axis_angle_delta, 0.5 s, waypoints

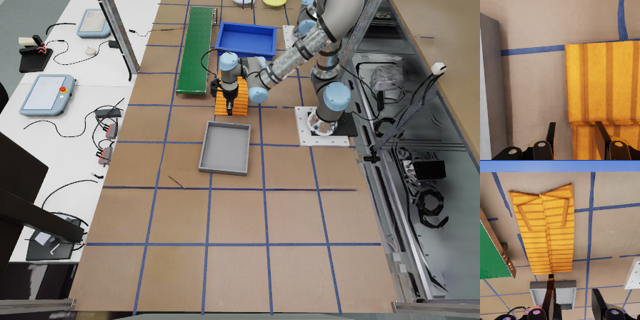R 394 -132 330, 0 62 -79, -100 6 5, 40. L 475 301 40, 0 0 -100, -7 -100 0, 40. Camera 469 1155 1027, -4 -49 -87, -100 1 4

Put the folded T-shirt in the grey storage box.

right position: 0.0 0.0 0.0; gripper: 3.9
left position: 0.0 -0.2 -1.0; rotation: 0.06 -0.47 0.88 0.8; gripper: 3.0
